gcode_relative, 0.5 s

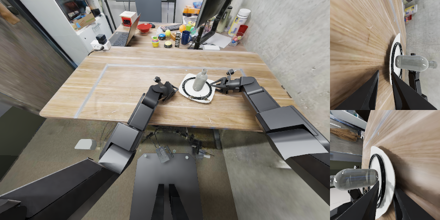R 645 -279 26, 36 82 -45, 9 -51 -86, 28. L 603 -43 26, 52 -73 -45, 9 -48 87, 27. Base. Camera 220 23 461, 49 0 -87, 0 -100 1

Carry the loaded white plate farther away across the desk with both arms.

T1 G91 G1 X-3.2 Y1.3 Z-5.9 A0.4 B0.7 C0.8 S27.0
T2 G91 G1 X-0.5 Y-1.3 Z2.1 A-0.1 B-0.2 C-0.1 S27.4
